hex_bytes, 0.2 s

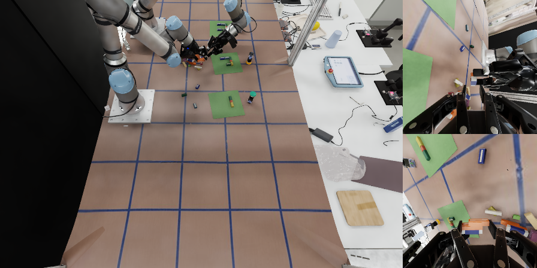R 4 938 1041, 49 87 9, -85 45 28, 63. L 42 922 1078, -75 46 -48, -49 -87 -7, 35. Camera 1033, 0 88 47, 100 0 0

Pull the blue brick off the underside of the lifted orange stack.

8008008007F98038004D68018048748008008009B7
